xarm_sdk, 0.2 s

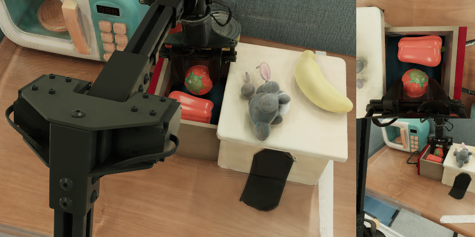R 397 -7 84, -14 -15 -98, -10 99 -14, 36. Camera 16 -90 579, 52 15 -84, 28 -96 0
arm.set_servo_cartesian([396.9, -6.9, 84.1, -172.1, -8.8, -175.7])
arm.set_gripper_position(542)

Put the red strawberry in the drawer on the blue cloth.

arm.set_servo_cartesian([399.5, -4.3, 80.2, -172.3, -8.1, -175.7])
arm.set_gripper_position(323)
